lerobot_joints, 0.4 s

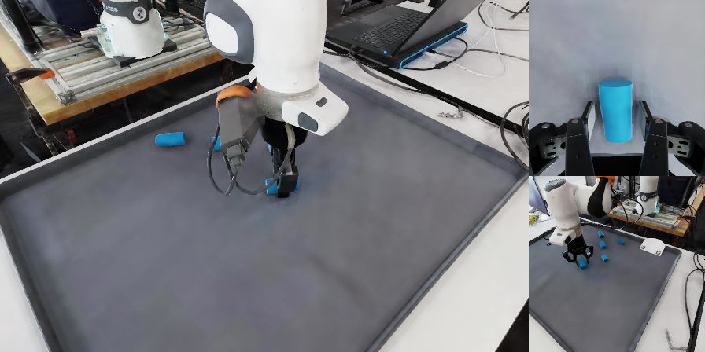R joints -13 38 10 -109 -11 148 -52, 622 -39 18, 0 0 -100, 82 -57 0, 47. Camera 926 -347 478, -53 46 -71, 65 76 1
{"j1.pos": -13.1, "j2.pos": 38.2, "j3.pos": 9.5, "j4.pos": -109.0, "j5.pos": -11.0, "j6.pos": 148.0, "j7.pos": -51.9, "grip.pos": 54}

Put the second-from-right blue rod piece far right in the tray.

{"j1.pos": -13.2, "j2.pos": 37.8, "j3.pos": 9.6, "j4.pos": -109.1, "j5.pos": -10.9, "j6.pos": 147.8, "j7.pos": -51.9, "grip.pos": 0}
